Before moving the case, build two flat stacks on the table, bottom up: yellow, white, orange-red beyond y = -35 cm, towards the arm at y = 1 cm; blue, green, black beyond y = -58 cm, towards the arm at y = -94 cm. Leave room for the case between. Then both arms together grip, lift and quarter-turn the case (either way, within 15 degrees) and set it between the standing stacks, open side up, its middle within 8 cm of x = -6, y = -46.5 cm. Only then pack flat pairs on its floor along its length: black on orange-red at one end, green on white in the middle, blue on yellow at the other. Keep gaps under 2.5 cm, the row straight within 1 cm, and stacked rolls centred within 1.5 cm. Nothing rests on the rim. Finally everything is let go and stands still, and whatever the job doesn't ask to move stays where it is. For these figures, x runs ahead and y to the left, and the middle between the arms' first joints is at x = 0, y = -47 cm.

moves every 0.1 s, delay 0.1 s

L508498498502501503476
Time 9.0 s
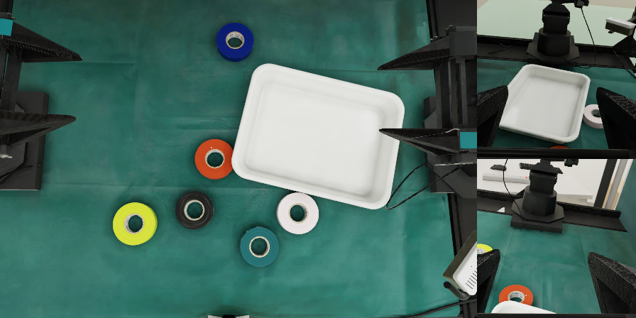C580 R542596284400502500499489599067 L457594286600501500500493400067

L515496497504501506476
L528491495507502510486
L536487492509504512500
L532488492507504511500
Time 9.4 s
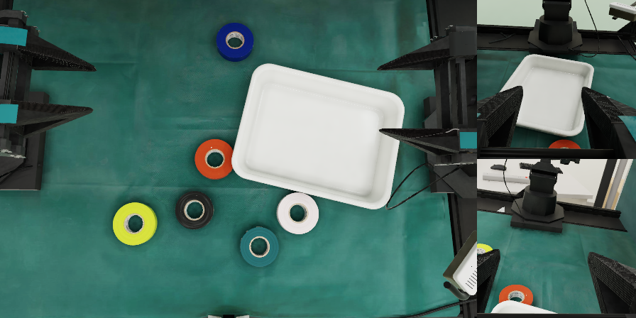C580 R542596284400502500499489599067 L465594285599513498498499400044

L533489491508504511500
L537489490510505512500
L532489491509505510500
L533492491509505510500
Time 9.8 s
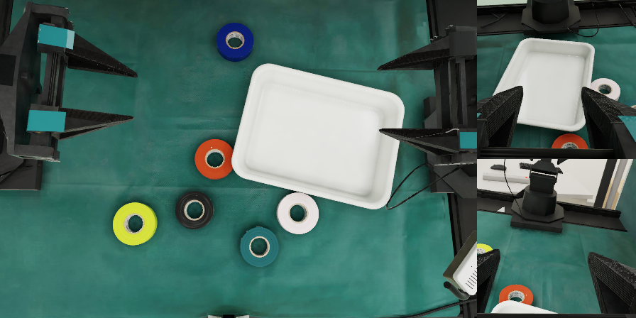C580 R542596284400502500499489599067 L476593282595529495493508401044

L536493490510506511500
L530493491508505509500
L531494490508506509500
L535496488509507511500
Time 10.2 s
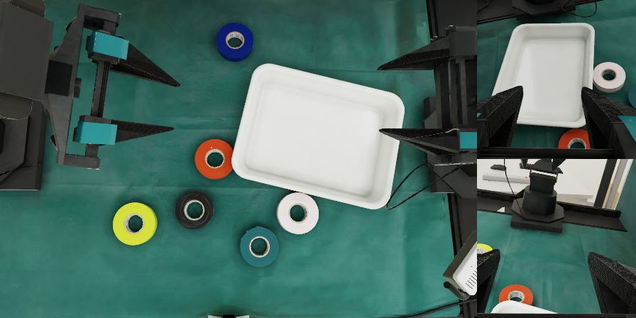C580 R542596284400502500499489599067 L487594280590544494485516402044

L529496489507506509500
L529497487506506509500
L532500486507507511500
L527499488506507509500
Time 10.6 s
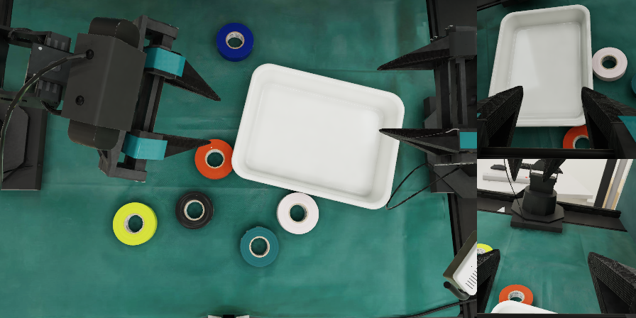C580 R542596284400502500499489599067 L498598276581558492475521405044

L526501487506507509500
L529503485506508511500
L524501486505507508500
L522504484505508508500
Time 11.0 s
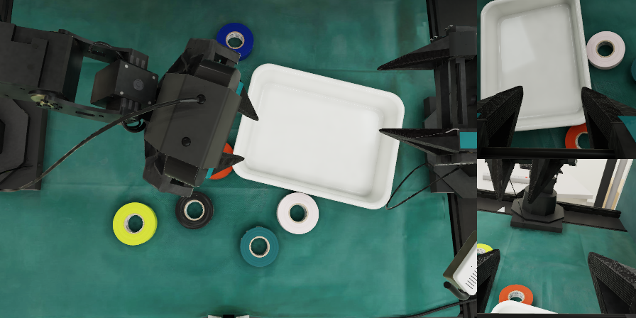C580 R542596284400502500499489599067 L507604272570571490464523410044

L524507483506510510500
L519504485504508508500
L518506484504508508500
L519509482504510509500
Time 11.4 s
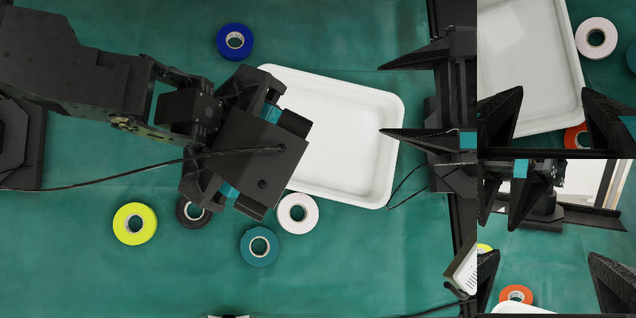C580 R542596284400502500499489599067 L514611268558581489452522415044

L515507484504509508500
L513508484503509508500
L513512483504510509500
L511509485503509507500
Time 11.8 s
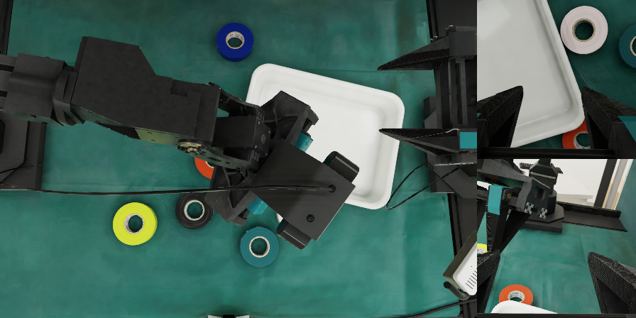C580 R542596284400502500499489599067 L519621263543590488440518422044

L510511484503509507500
L509514484503510507500
L508513484502510507500
L506515484501510507500
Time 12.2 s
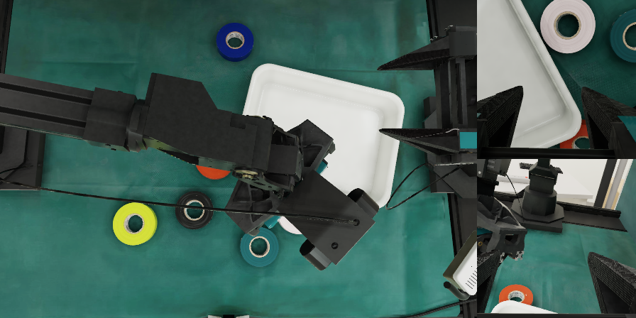C580 R542596284400502500499489599067 L522632259529595488430512430044

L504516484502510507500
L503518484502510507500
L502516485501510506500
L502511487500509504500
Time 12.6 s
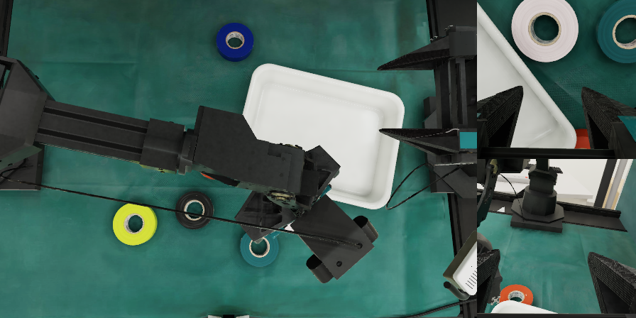C580 R542596284400502500499489599067 L522646255515598489422504438044

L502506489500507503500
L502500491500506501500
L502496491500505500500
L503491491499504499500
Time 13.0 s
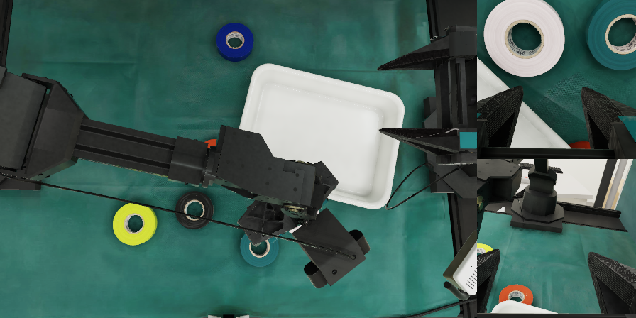C580 R542596284400502500499489599067 L522654253507599489418499443044

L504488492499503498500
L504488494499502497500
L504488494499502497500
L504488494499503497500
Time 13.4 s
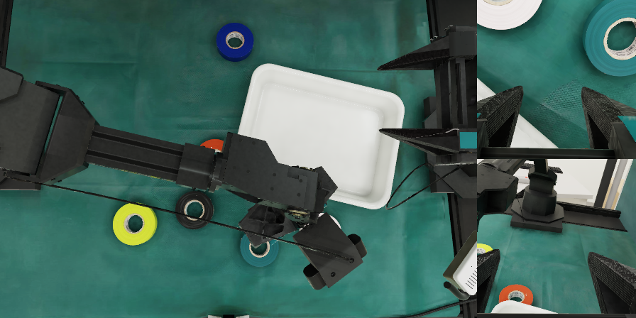C580 R542596284400502500499489599067 L522657252504599489417498444044

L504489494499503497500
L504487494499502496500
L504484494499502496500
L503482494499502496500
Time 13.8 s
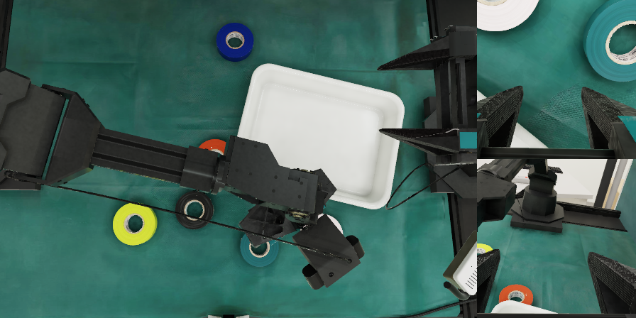C580 R542596284400502500499489599067 L522659252504599489417498445044

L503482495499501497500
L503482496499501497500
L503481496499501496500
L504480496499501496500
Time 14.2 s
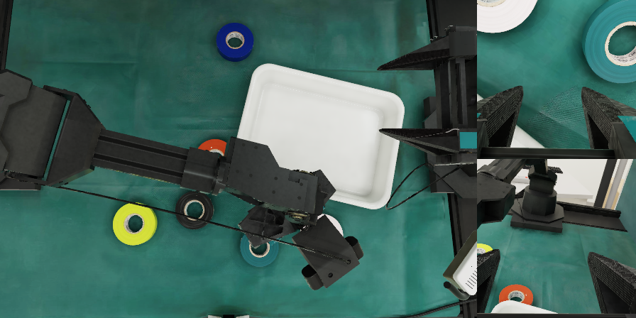C580 R542596284400502500499489599067 L522660251503599490416497445044

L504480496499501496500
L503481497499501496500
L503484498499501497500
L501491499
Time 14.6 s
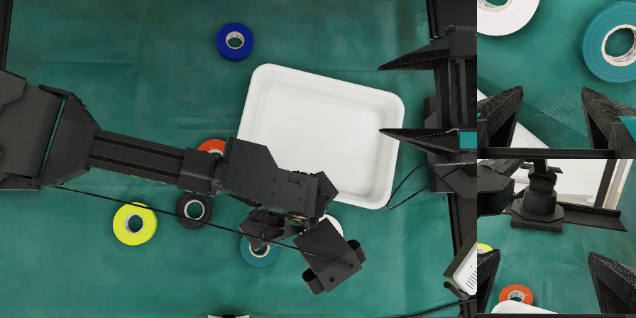C580 R542596284400502500499489599067 L523656250506599489416499446044

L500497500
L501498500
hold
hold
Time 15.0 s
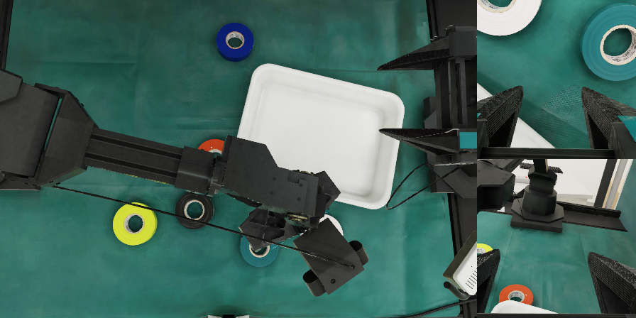C580 R542596284400502500499489599067 L523655250507599488416499446044

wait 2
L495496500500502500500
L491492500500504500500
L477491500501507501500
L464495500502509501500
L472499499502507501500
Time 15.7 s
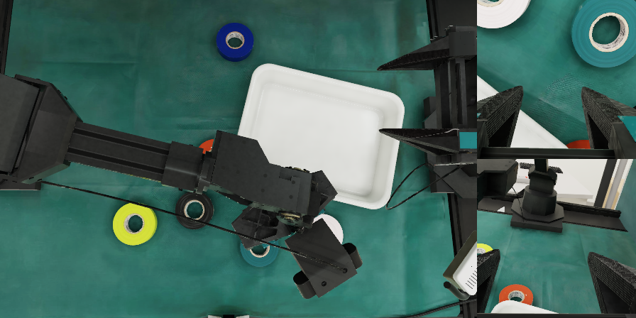C580 R542596284400502500499489599067 L517650251507599488412500453044

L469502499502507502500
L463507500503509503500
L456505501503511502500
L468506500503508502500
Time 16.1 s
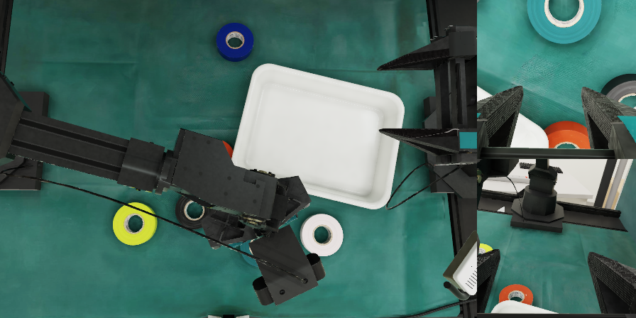C580 R542596284400502500499489599067 L506649250506599490407501463044

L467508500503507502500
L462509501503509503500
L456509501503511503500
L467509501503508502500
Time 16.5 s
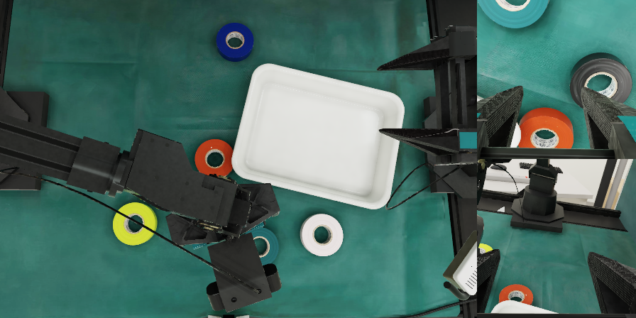C580 R542596284400502500499489599067 L494648249505599491404502473044

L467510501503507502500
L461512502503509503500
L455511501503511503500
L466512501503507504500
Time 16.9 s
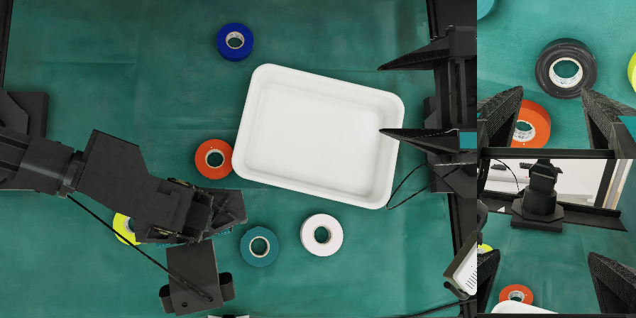C580 R542596284400502500499489599067 L483647249505600493401504484044

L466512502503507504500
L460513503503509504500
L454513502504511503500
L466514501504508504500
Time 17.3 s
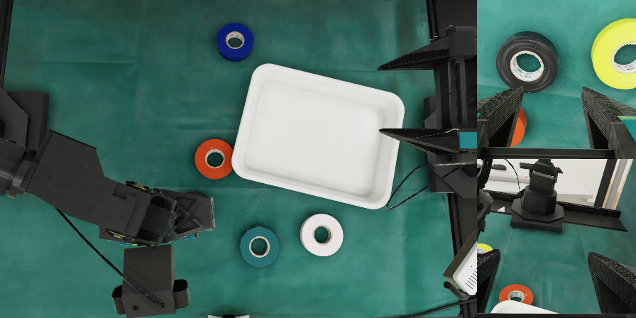C580 R542596284400502500499489599067 L472647249504600494400504494044

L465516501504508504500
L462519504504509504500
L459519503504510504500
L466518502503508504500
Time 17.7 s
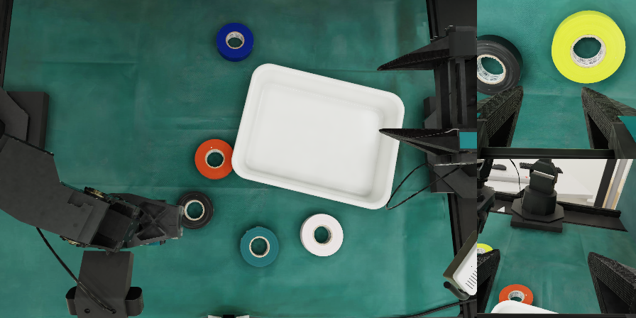C580 R542596284400502500499489599067 L461649248504600496400504505044

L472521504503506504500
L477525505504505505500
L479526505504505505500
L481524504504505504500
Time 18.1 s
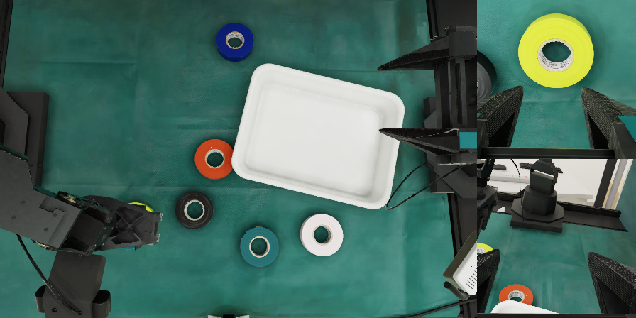C580 R542596284400502500499489599067 L455652248504600497401504512044

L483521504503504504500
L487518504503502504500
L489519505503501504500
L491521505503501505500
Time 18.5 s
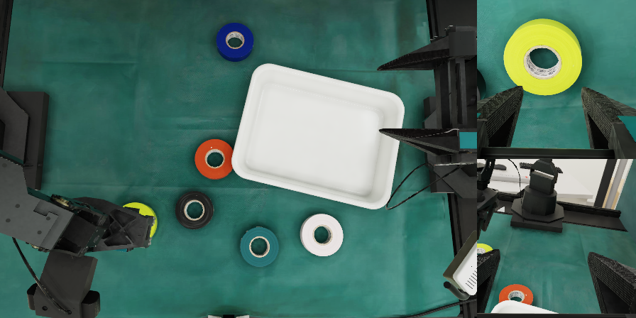C580 R542596284400502500499489599067 L453654248504600497401505515044

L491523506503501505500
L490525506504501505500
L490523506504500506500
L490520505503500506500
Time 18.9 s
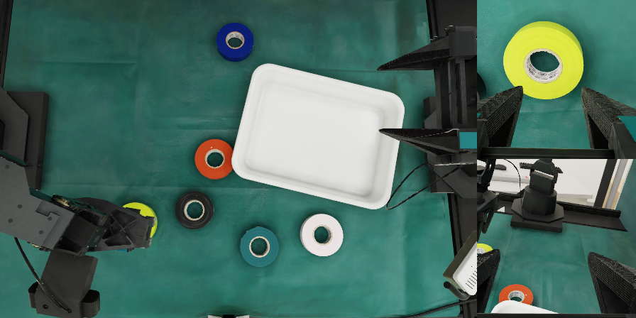C580 R542596284400502500499489599067 L453656248505600497401505516044

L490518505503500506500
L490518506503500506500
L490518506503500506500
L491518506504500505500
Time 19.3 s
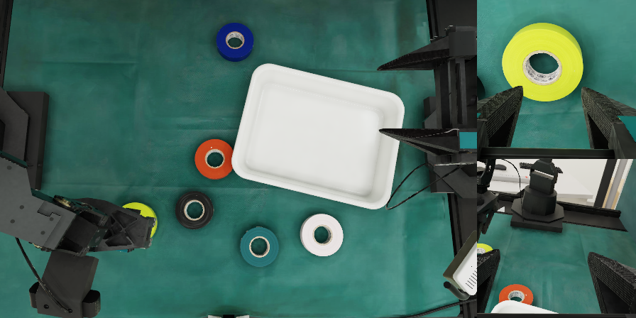C580 R542596284400502500499489599067 L452657248503600497401504516044

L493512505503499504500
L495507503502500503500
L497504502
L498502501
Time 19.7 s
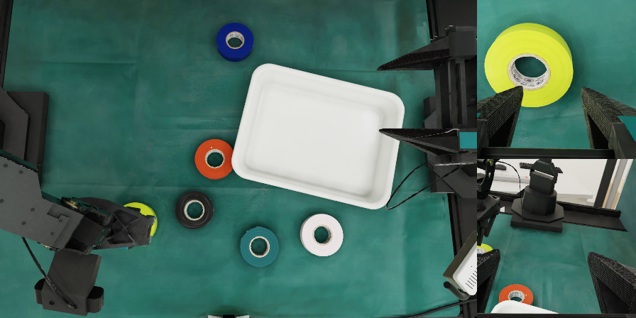C580 R542596284400502500499489599067 L450660249500600500401500516044

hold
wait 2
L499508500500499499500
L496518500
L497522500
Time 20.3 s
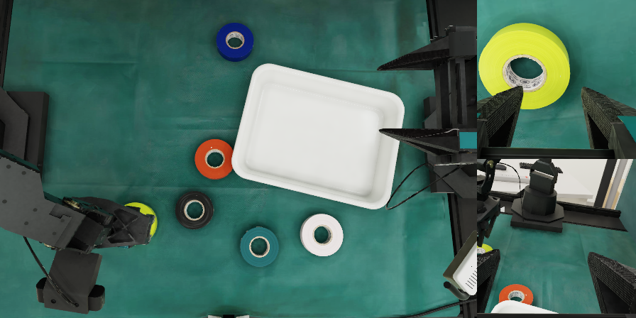C580 R542596284400502500499489599067 L450663249500600500401500516044

L498522499
L500514499
L500506499
L500501499499500499467
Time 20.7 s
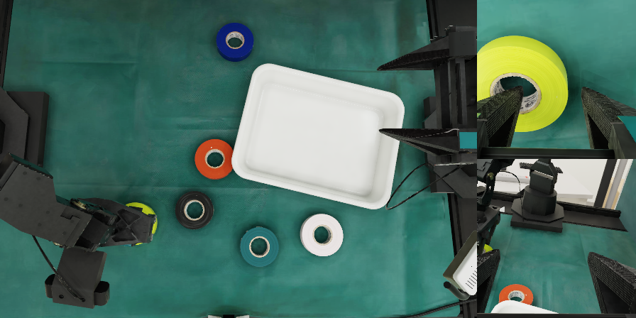C580 R542596284400502500499489599067 L450668249500600500401500516044

L500500499499500500467
L500500499499500500480
L500500500500500500486
L500500500500500500486
